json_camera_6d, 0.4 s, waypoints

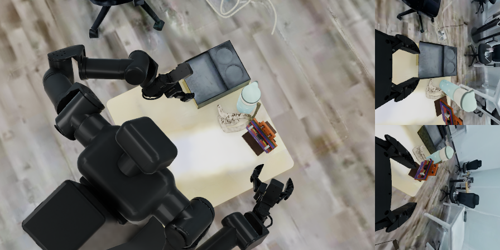R 338 175 1776, 39 -59 71, 88 46 -10, 105. L -3 -158 1883, 48 -7 88, 46 87 -18, 80. Camera 1981, 0 -20 -98
{"right": {"position": [0.338, 0.175, 1.776], "rotation": [0.263, -0.665, -0.699, 0.883, 0.458, -0.105], "gripper": 0.105}, "left": {"position": [-0.003, -0.158, 1.883], "rotation": [0.749, -0.490, -0.446, 0.460, 0.869, -0.182], "gripper": 0.080}}

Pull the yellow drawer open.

{"right": {"position": [0.338, 0.175, 1.776], "rotation": [0.263, -0.665, -0.699, 0.883, 0.458, -0.105], "gripper": 0.105}, "left": {"position": [-0.058, -0.143, 1.979], "rotation": [0.778, -0.488, -0.397, 0.456, 0.872, -0.179], "gripper": 0.080}}
